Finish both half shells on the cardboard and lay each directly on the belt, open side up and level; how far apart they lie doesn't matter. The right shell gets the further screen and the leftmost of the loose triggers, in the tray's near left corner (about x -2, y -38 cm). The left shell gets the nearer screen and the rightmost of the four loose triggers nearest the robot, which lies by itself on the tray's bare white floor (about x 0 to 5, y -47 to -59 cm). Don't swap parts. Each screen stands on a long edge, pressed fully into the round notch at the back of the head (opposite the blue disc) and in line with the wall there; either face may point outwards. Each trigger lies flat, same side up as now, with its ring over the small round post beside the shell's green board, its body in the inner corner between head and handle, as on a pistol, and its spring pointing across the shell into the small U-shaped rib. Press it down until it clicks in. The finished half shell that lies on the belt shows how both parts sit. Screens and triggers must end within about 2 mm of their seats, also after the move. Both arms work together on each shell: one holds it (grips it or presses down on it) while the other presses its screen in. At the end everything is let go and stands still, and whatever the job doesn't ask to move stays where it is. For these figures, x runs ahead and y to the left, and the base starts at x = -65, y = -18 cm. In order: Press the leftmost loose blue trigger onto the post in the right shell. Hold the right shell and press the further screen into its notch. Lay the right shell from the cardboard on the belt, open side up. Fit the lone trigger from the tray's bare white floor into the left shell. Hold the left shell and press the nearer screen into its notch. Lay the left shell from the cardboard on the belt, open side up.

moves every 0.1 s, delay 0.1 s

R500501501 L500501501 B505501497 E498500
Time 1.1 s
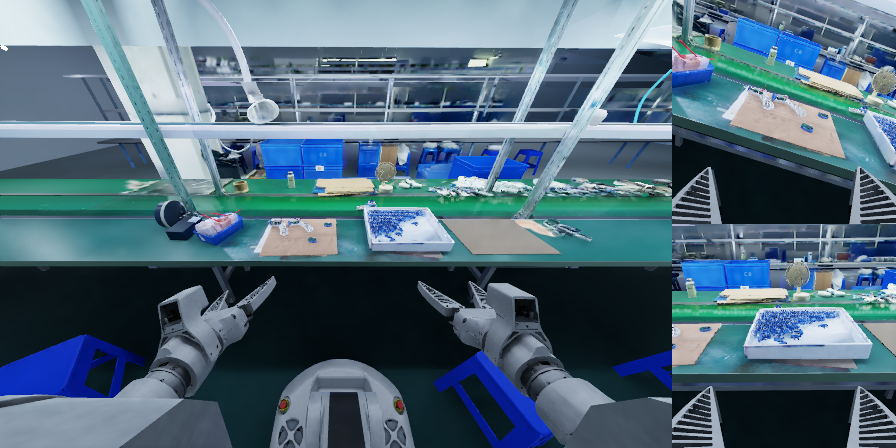C533 R572602338500536593600500500119e552560176 L445604338503537593595469509119e457561175 E500533

B509503499
B514505500
B518507500
B520508500
B521508500
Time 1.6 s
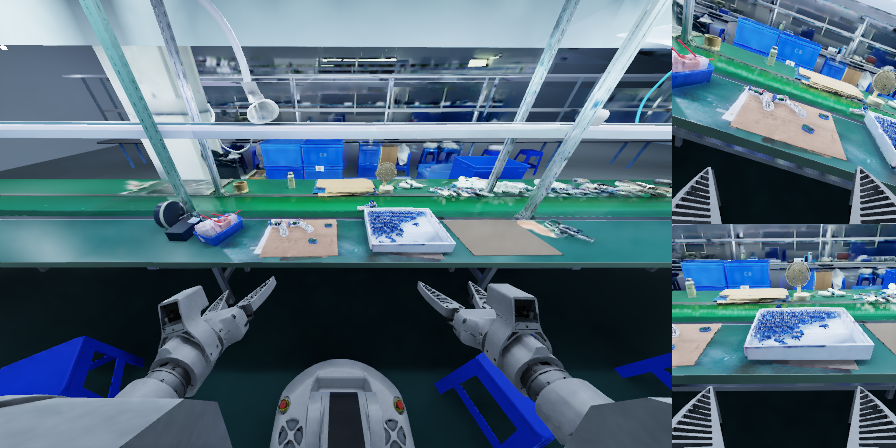C533 R572602335501536593600500499119e550559173 L445604337504537593595469508119e455561174 E500533

B521508500
B521508501
B520508501
B520508500
B520508500
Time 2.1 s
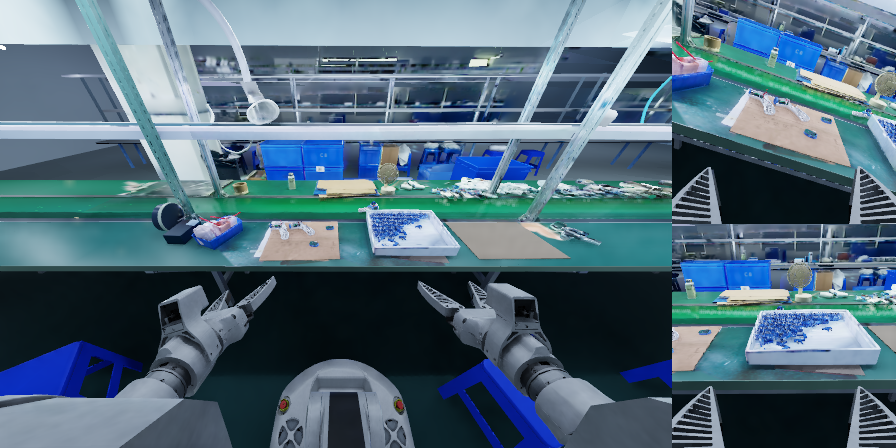C534 R572604335501536593600500499119e551562173 L444606336504537593595469508119e456563173 E500533

B521508500
B521508500
B521508500
B521508500
B521508501
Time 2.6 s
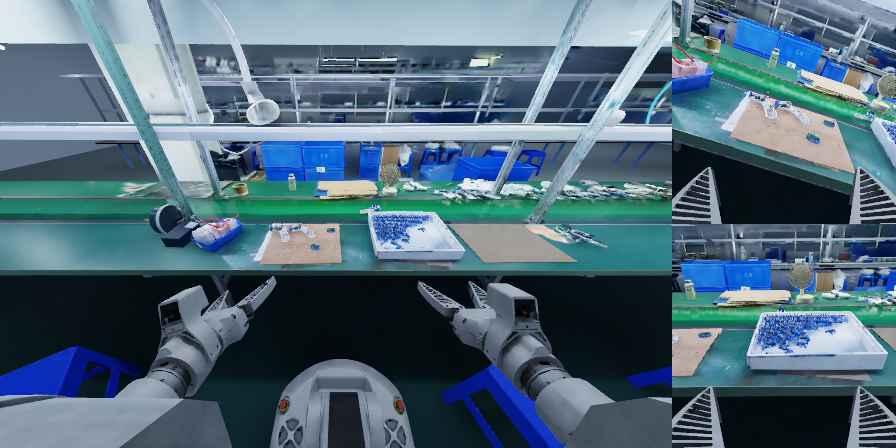C534 R575603336500536593600500499119e555561174 L448605337503537593595469509119e460562174 E500533

B521508501
B521508500
B521508500
B521508500
B521508500
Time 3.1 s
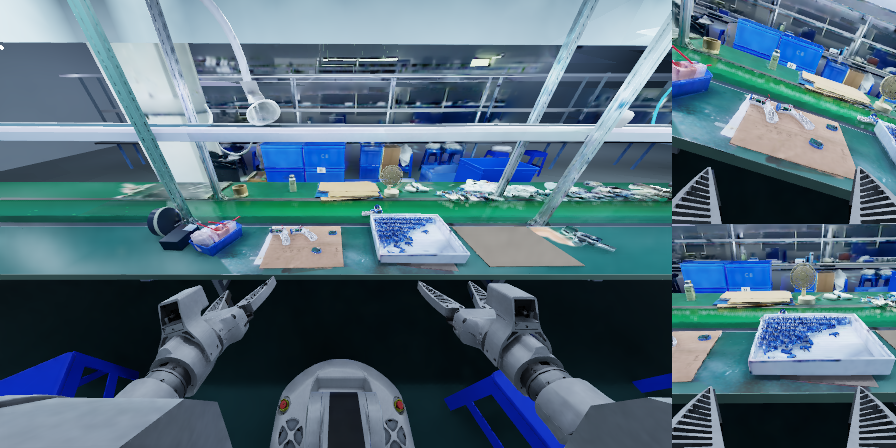C534 R572605337500536593600500500119e553563175 L444607336503537593595469510119e458564174 E500533

B520508500
B520508500
B520509501
B521509501
B521509500
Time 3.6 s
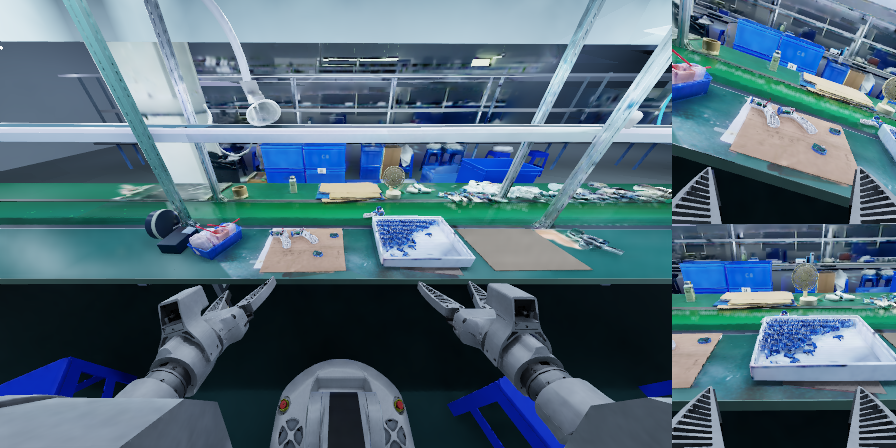C533 R577600338500536593600500500119e557558176 L450602338503537593595469509119e462559175 E500533

B521508500
B521508500
B521508500
B521508500
B521508500
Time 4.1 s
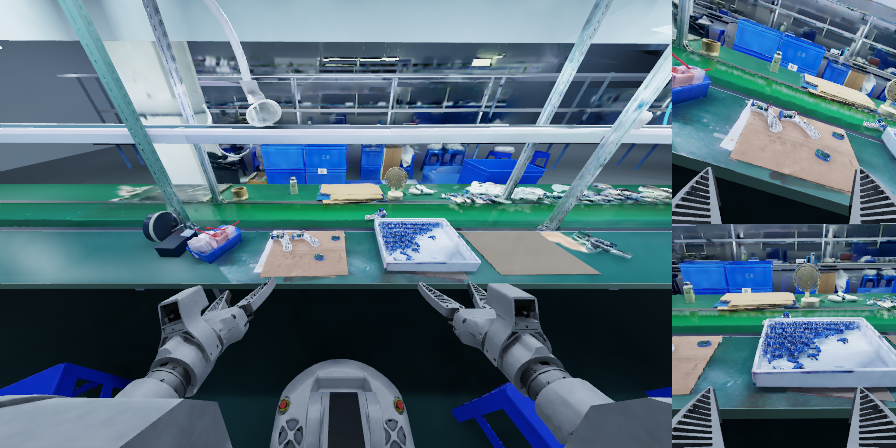C534 R571607334501536593600500499119e551565171 L444609334504537593595469509119e456566171 E500533

B521508501
B521508501
B521508500
B520508500
B520508500
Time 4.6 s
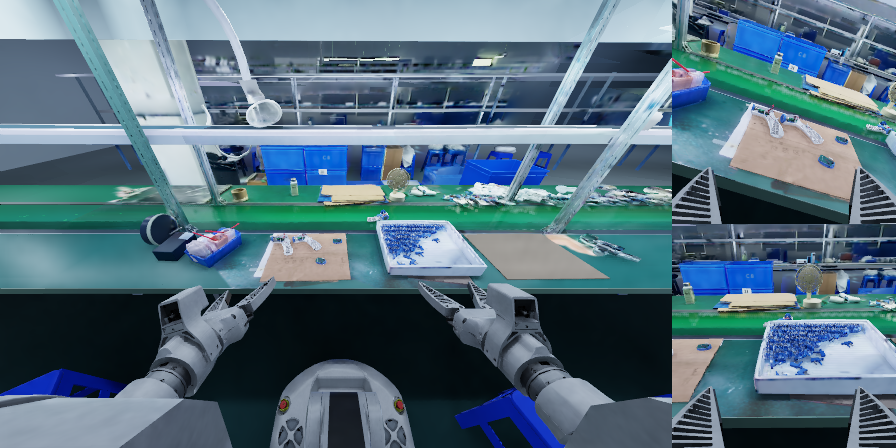C532 R576600335500536593600500500119e557558172 L449602334503537593595469509119e462559171 E500533

B520508500
B521508500
B521508500
B521508501
B521508501
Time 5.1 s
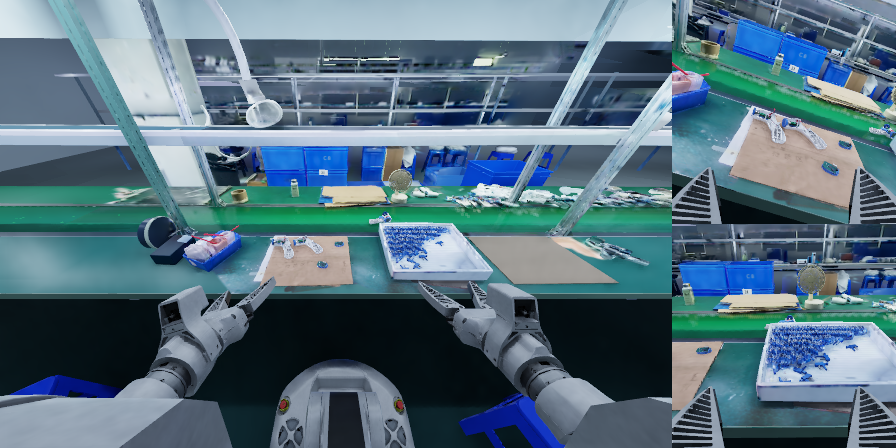C533 R571603336501536593600500499119e551561173 L444605336504537593595469509119e456562173 E500533

B521508500
B521509500
B521509501
B521509501
B521508500
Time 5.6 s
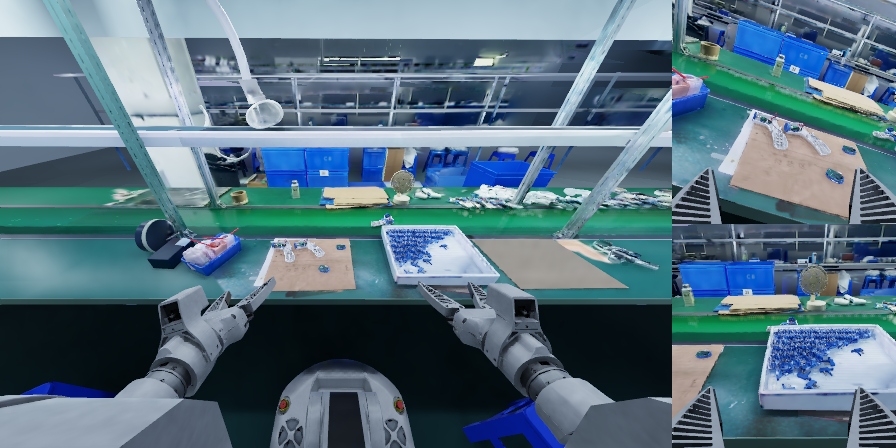C534 R571603336500536593600500500119e551561173 L444606336503537593595469509119e456562173 E500533

B521508500
B520508501
B520508501
B520508501
B521508501
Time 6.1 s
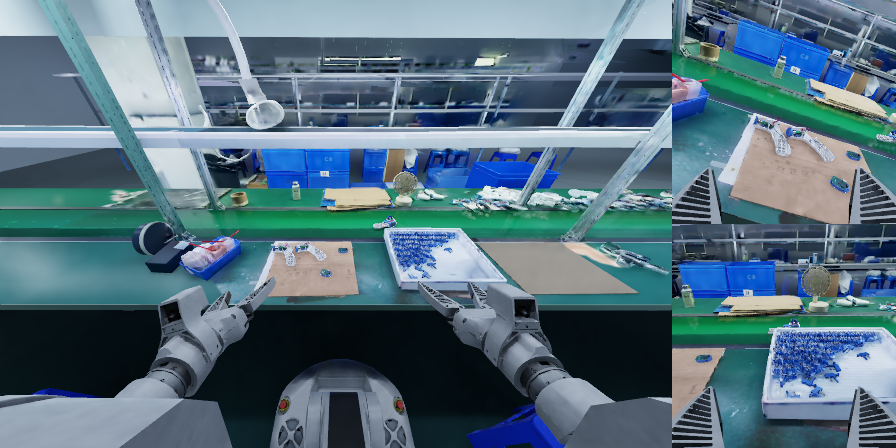C533 R576607336501536593600500499119e555565173 L449609336504537593595469509119e461566173 E500533

B521508500
B521508500
B521508501
B521508501
B521508500
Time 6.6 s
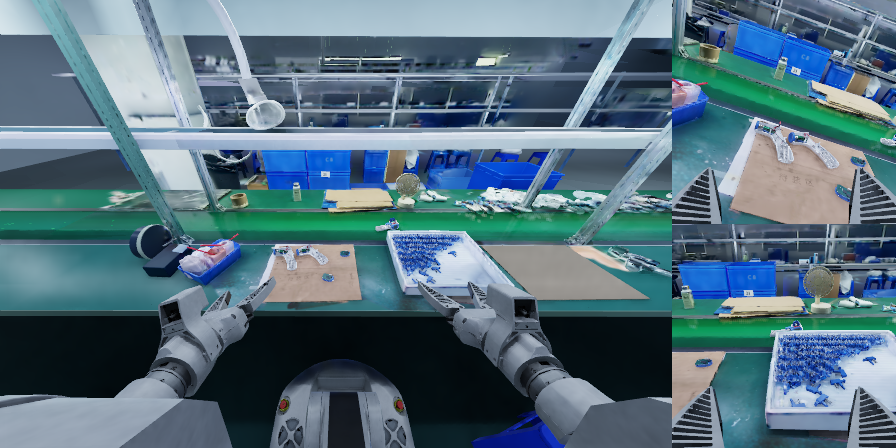C533 R573603335501536593600500499119e552561173 L446606336504537593595469508119e457562173 E500533

B521508500
B521508501
B521508501
B520508500
B520508500
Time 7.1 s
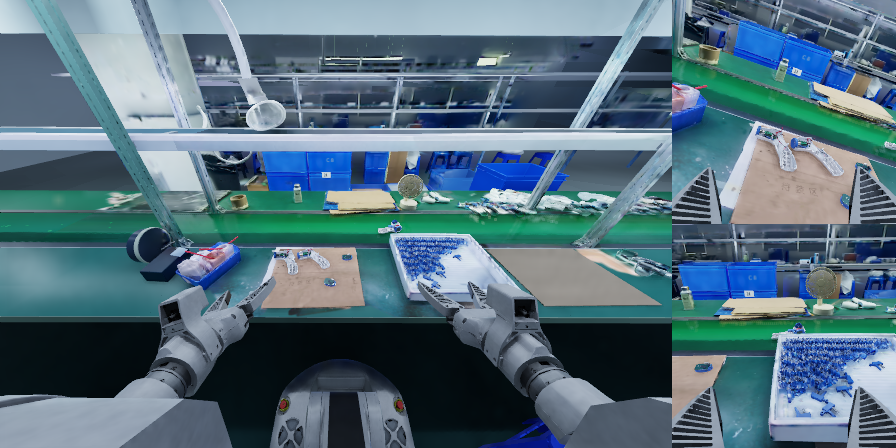C534 R574605336501536593600500499119e553563173 L447607336504537593595469508119e458564173 E500533

B520509501
B521509501
B521509501
B521508500
B521508500
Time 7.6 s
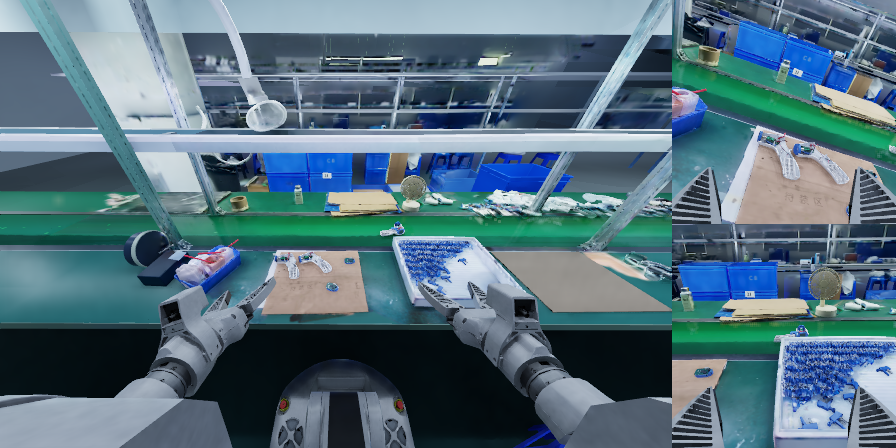C533 R572604340500536593600500500119e552562177 L445606340503537593595469509119e457563177 E500533

B521508501
B521508501
B521508501
B521508501
B521508500
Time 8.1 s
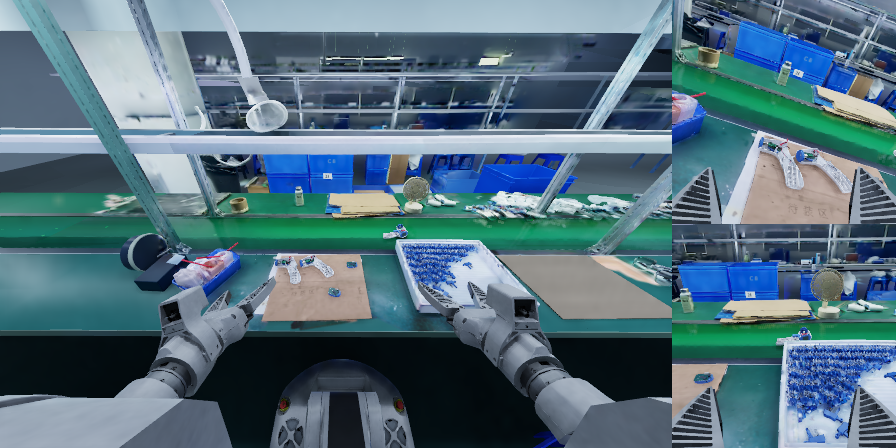C533 R572607337500536593600500499119e551565174 L445610337504537593595469509119e457567174 E500533

B521508500
B520508501
B520508501
B520508500
B521508500
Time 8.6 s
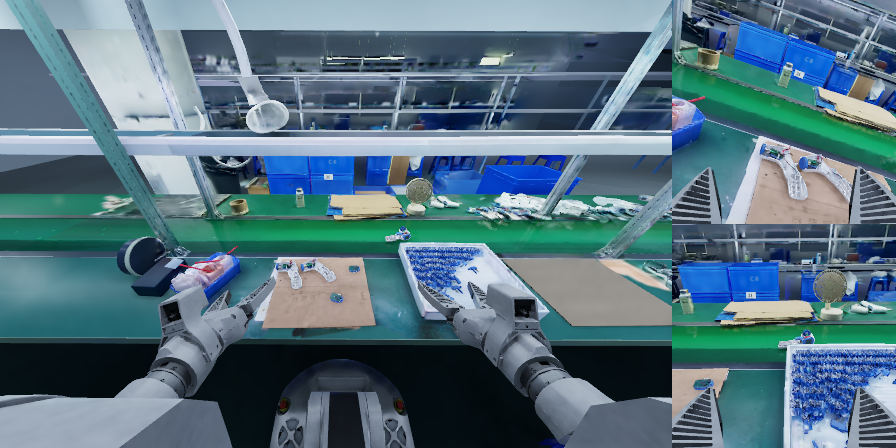C533 R571602337500536593600500499119e551560174 L444604337504537593595469509119e456561174 E500533

B521508501
B521508501
B521508501
B521508501
B521508500
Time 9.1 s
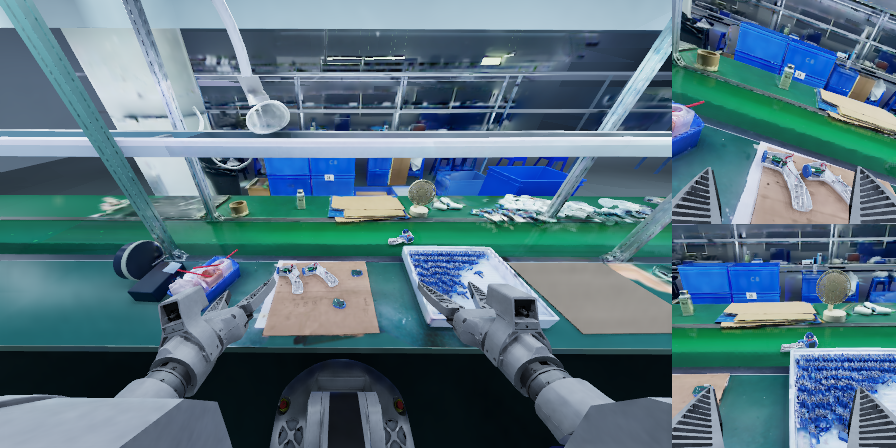C533 R570605336501536593600500499119e549563173 L443607336504537593595469509119e454564173 E500533

B521509500
B521509500
B521509501
B521508501
B520508501
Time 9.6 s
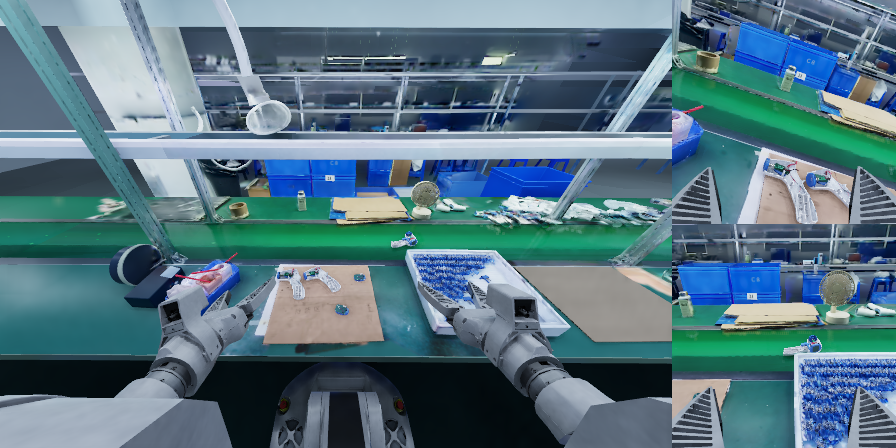C533 R572604336500536593600500500119e553562174 L445606335503537593595469510119e458563172 E500533

B520508501
B520508500
B521508500
B521508501
B521508501
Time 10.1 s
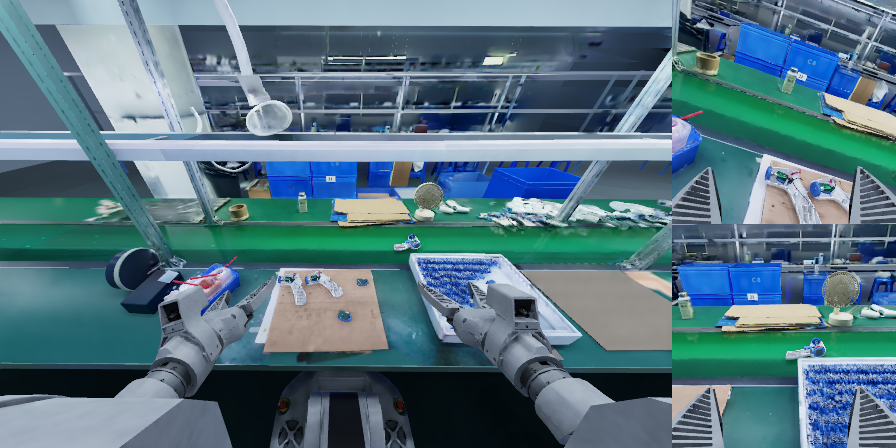C533 R575601339501536593600500499119e553559176 L447603339504537593595469508119e458560176 E500533

B521508501
B521508500
B521508500
B521508501
B516507501
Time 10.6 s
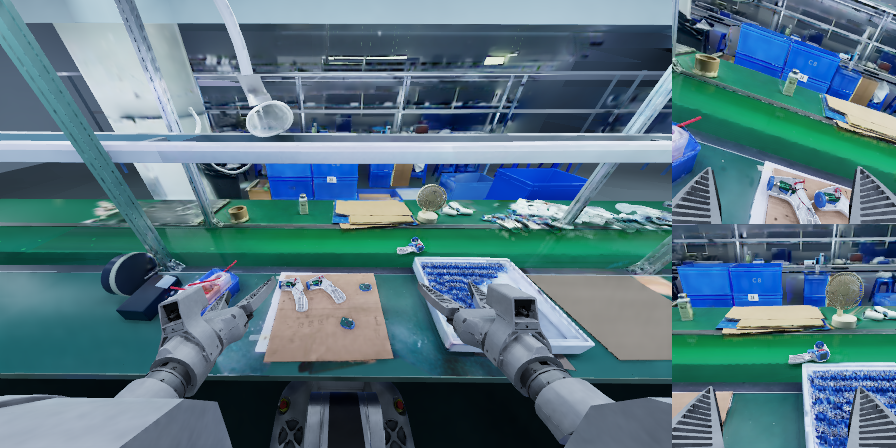C533 R576603334502536593600500498119e553561172 L449606336505537593595469507119e458562173 E500533

B511505500
B507503500
hold
hold
hold
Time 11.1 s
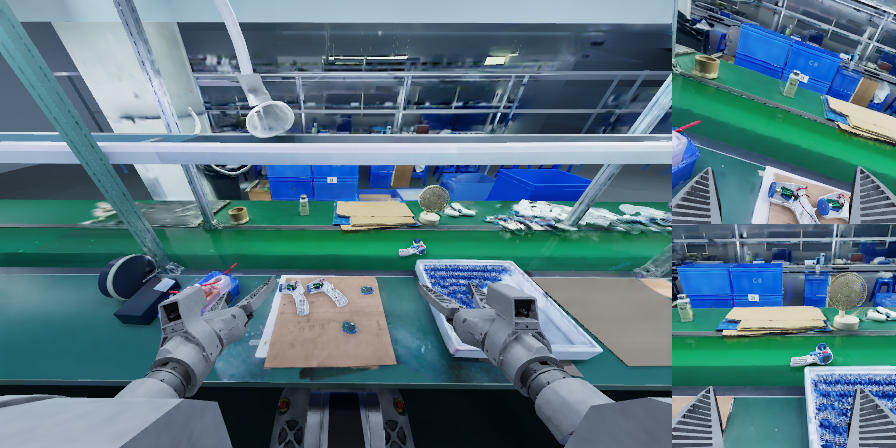C533 R573603335500536593600500500119e553561173 L446605335503537593595469509119e458562172 E500533

hold
hold
R497500501499495500460 L503500501499504500467
R494501502498491499460 L506500502497508500467
R488502505495480498460 L516500507494519501485e450533522
R482503508493471498473 L524500511492528501500e425551545
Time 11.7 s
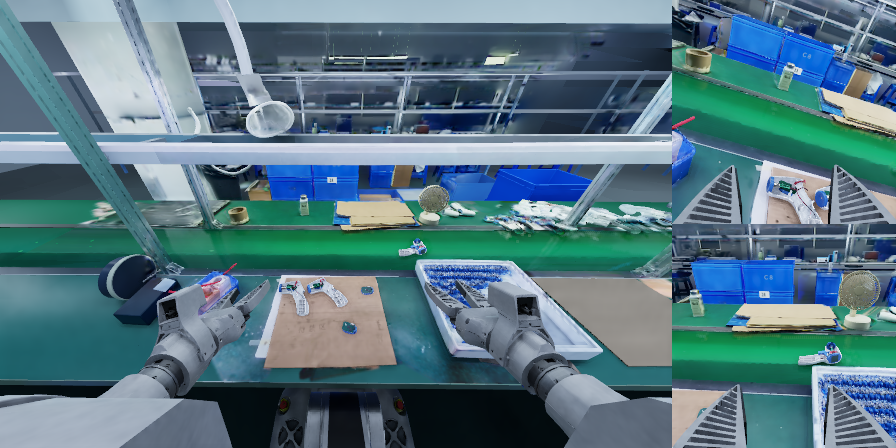C533 R571603336491539592599500510071e560565176 L446606335511541591595469502082e451566177 E500533

R480501510493467496481 L532499515491536504500
R481502511493466495500 L532499516491538506500
R484503510493465493500 L527499517491538508500
R487503509494464491500 L523501516491537510500e394461601
R491505508494463490500 L519504514491535513500e410432596
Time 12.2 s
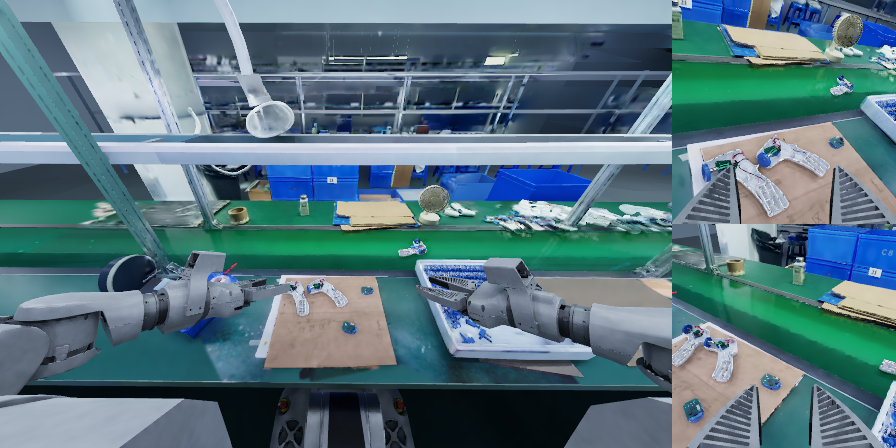C533 R561606338446552566577499564046e598582203 L462608340556556561582470452084e408578213 E500533

R494504507495462489500 L517506512492534514500e431413597
R496505505496463488500e562452577 L513504513494531515500e455409591
R499504506498464487500e550442575 L508503515496528514500e478414585
R503505504499467488500 L503497518499523513500
R507502506501471489500 L502492522501519512500
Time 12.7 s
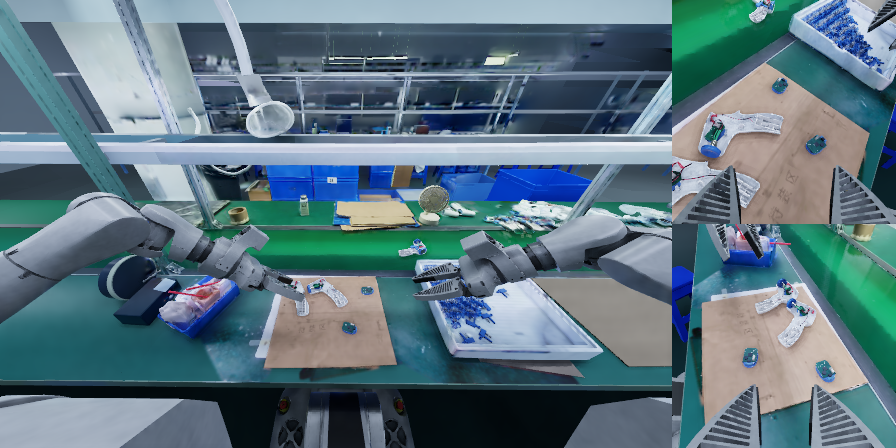C533 R557611338428567517522499597046e628565239 L474615340565574515550472418084e382545255 E500533

R508498508503477490500 L506489523503520512500
R510493511505481491500 L512488523503523512500e518487569
R508490512505484493500 L518490523503527515500e528483576
R505488514506485495500e500486531 L522490524504529516500e537477579
R503486515507487496500 L525491525506532518500e546460577
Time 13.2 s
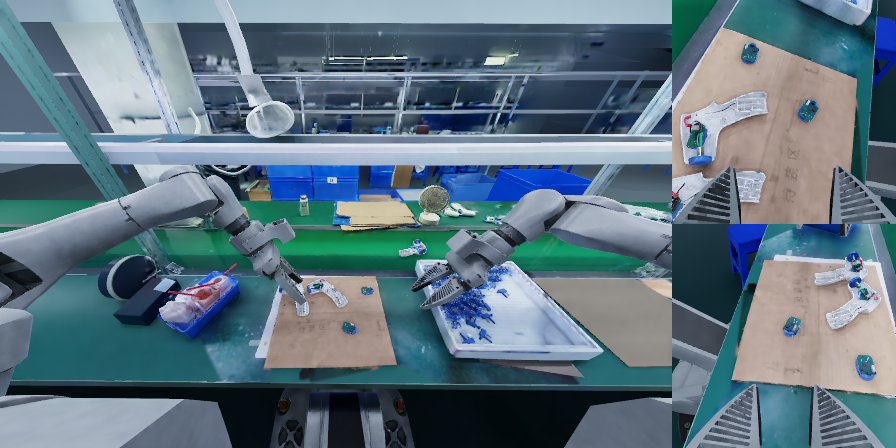C533 R559617335436576490485501599046e633550260 L477620342549587490522476406084e390535285 E500533

R506486515507487496500 L527492525508533518500
R506486515507488496500 L527494526511533519500e563441560
R506486515507488496500e499472523 L528495526513533520500
R506486514507487495500e498470524 L529500523516533520500
R506487514507486495500e496470525 L530506516516532520500
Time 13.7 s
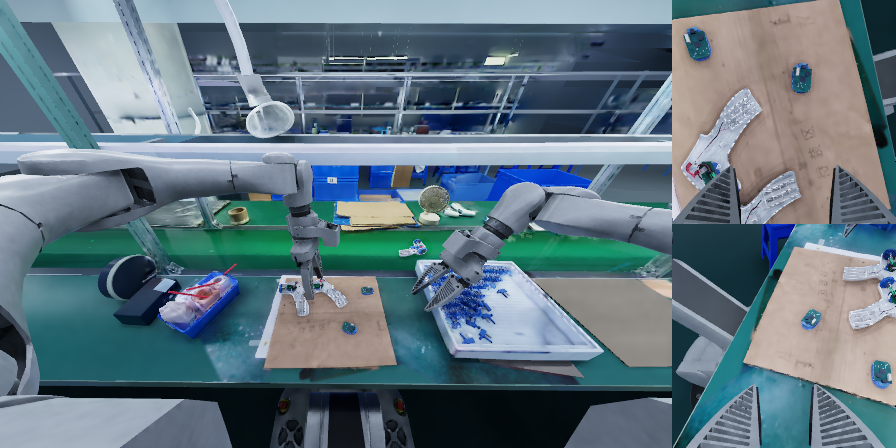C533 R560619334443580480467500595046e633542270 L487624350507599485475487404084e418515315 E500533

R508488513508482494500e495467528 L530512510517531520500e580473518
R510489513510479493500e493467530 L530514509519530520500e583476510
R514492512512473491500 L529512511522528518500
R517498507512469491500 L529514508523527516500
R522507496512466490500 L523513503518520511500
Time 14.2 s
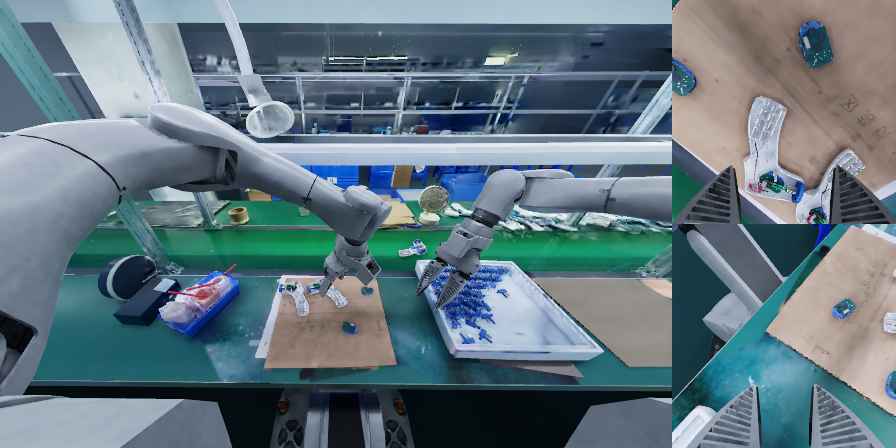C533 R566619334462588473436496577046e631530280 L498632356473593523433499426084e455506323 E500533

R526511490512464490500 L518509500513514507500e553497487
R529514484513464491500 L509504500507507503500e533492489
R532515482514465493500 L505498500503503502500
R533515479514468495500e512502466 L502498501
R535515478514470497500e512507456
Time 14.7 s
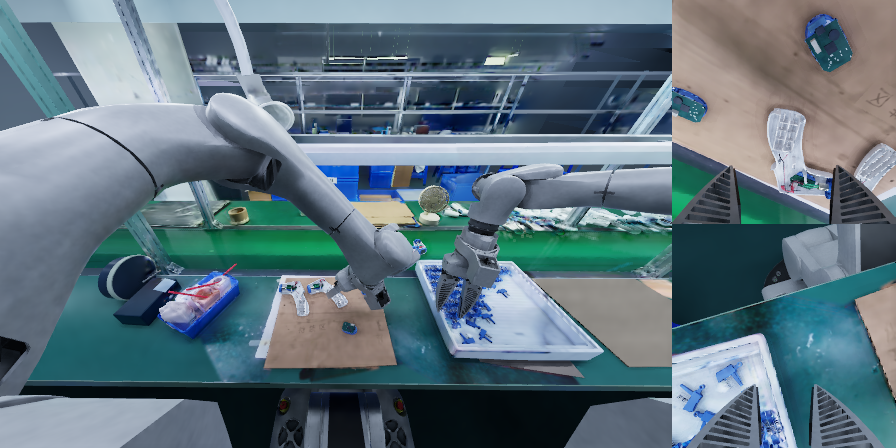C533 R583627328494598482403498525046e632528279 L504635357470586542421503439084e474505319 E500533

R528508485513476499500
R522508485510481500500 L498501499e506492496
R514506488506488501500 Le507491495
R512495505509490500500e501484480 L503498502
R509490514508493500500e501488487 L501500500
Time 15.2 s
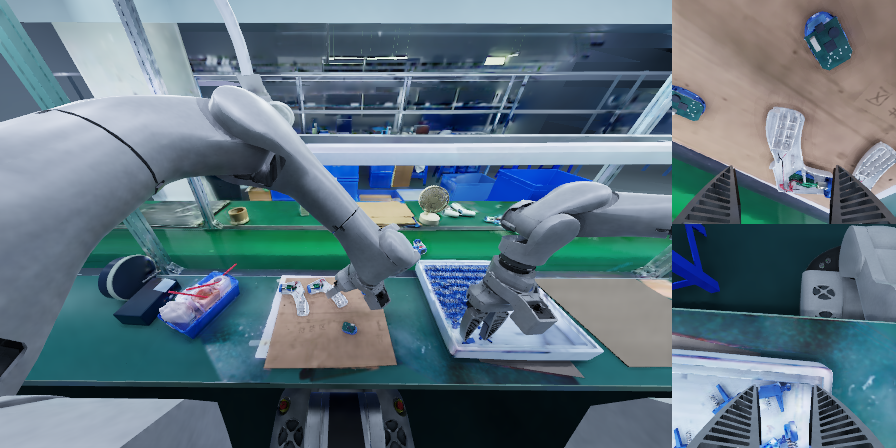C533 R595635317500600493400499492046e635529263 L504635357470586542422502438084e476503318 E500533

R504488517507497500500
R501493510503499500500
R499496507
R501499503e500502500
Re499505498
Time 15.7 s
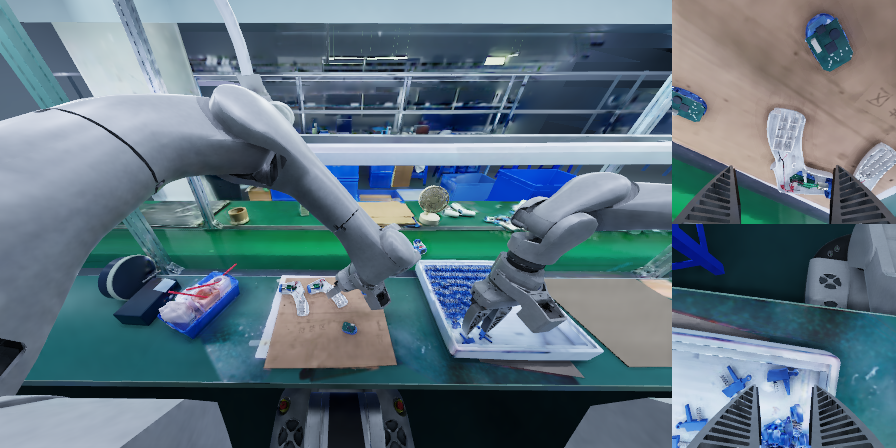C533 R596632321500600499401500488046e635525260 L504635357470586542421502438084e476503318 E500533

R499501498
hold
hold
hold
hold
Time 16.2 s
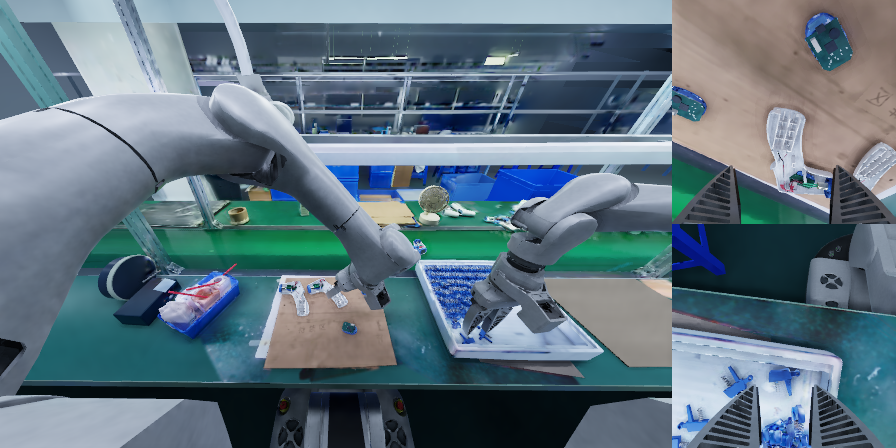C533 R597632321500600499401500488046e635526260 L504635357470586542421502438084e476503318 E500533

hold
hold
R500501500500500500495 L500501500500500500495
R501502500500500500495 L500502499500500499495
R501506500 L501504499500500499490
R502510501 L500506498499499500490
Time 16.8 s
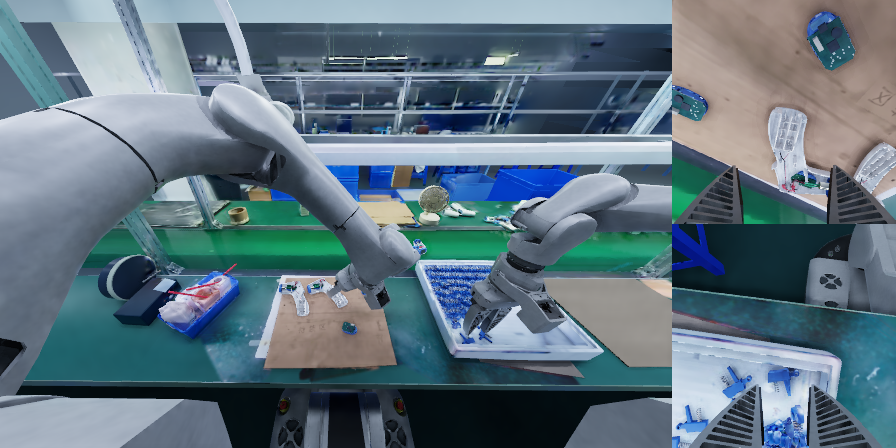C533 R596633321500600499401500488042e635526260 L504636357470586542421503438078e476503318 E500533

R501515501 L500511499500499500490
R502517500 L500516499500500500490
R502519498e500504503 L500522499500500500490e508515500
R501520499 L501525500500500500490e509518500
R500521496 L501523498500500500490
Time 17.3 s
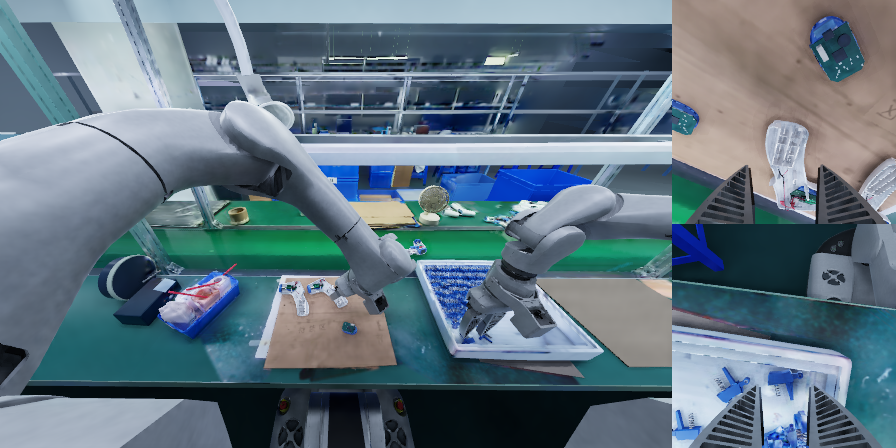C533 R597639322500600500401500488042e635526261 L504643358470586542422503438056e478508318 E500533

R501517497 L502520497499500500494
R502511499 L502513498
R502507500 L502508499
R502503502500499500495 L501504499500501500495
R502501502501499500495 L501502500500501500495
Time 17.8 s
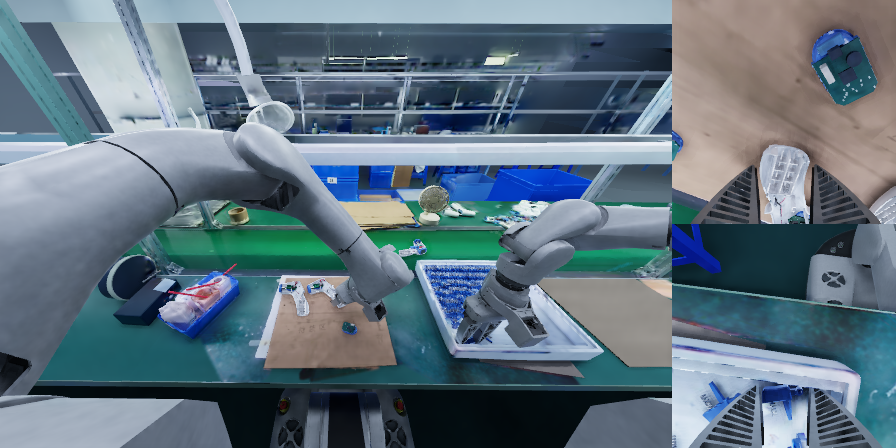C533 R596646321500600499401499487040e635526263 L504649357469586541422502437046e480513318 E500533

R502500501501500500490e500503498 L502501500500500500490
R501500500500500500490 L502500499500500500490
R501500500500500499490 L501501499500500499490
R501501500500500500495 L500501499500500500495
R500501499500500500495 L500500499500500500495
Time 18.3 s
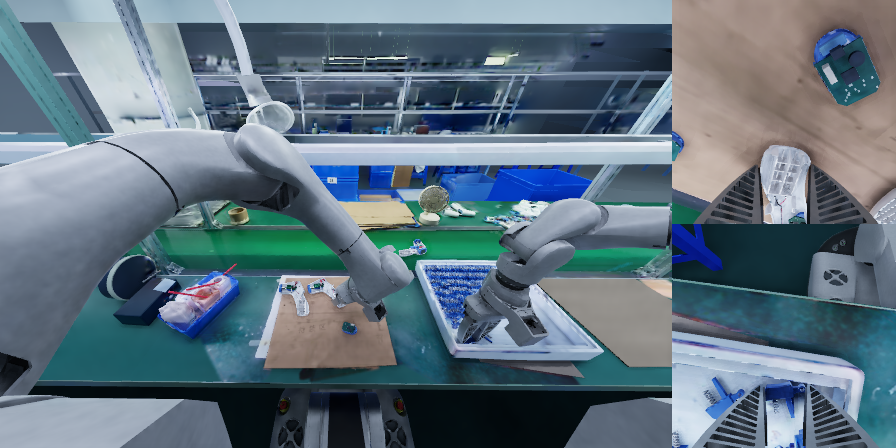C533 R597645321500600500401500487035e635526263 L504649357470586541422502438041e480513318 E500533

R501501499500500500495 L501500499500500500495
R501500499500500500505 L500500499500500500505
hold
hold
hold
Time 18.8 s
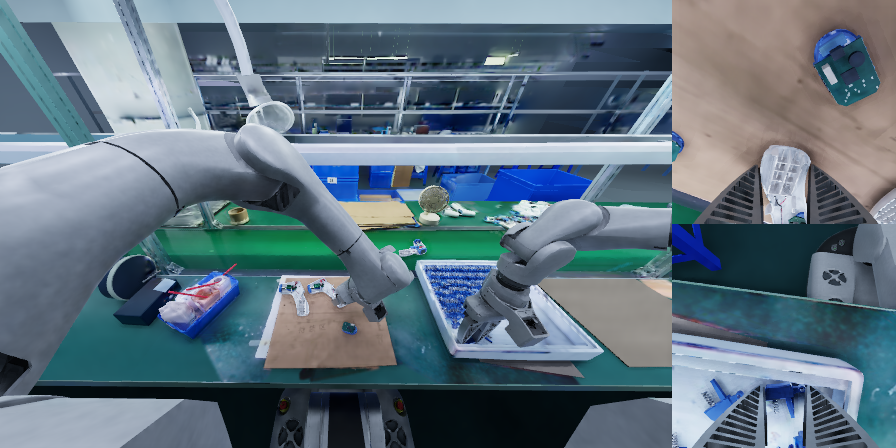C533 R597646321500600500401500487035e635526263 L504649357470586541422502438041e480514318 E500533

hold
R500494500 L500496500
R500488500 L500491500
R498476501 L497483496500505500500
R498467502 L493478493500510500500
R491468506501506500500 L487480485501521500500
R485470512502512499500 L482484480501530499500
